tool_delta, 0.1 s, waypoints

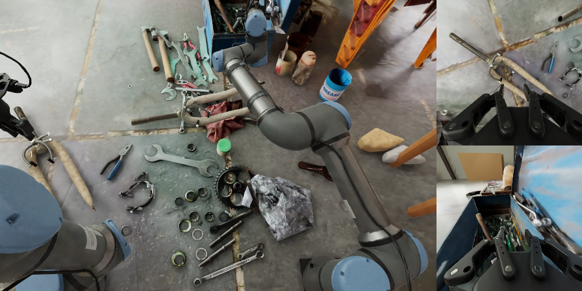R 185 703 1069, 9 42 90, 99 0 -10, 53. L -586 700 401, 0 100 -1, 97 -1 -23, 48. Camera 880, 3 88 47, 100 -4 0

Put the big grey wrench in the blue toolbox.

R510500494500500499501 L500499500500500500499
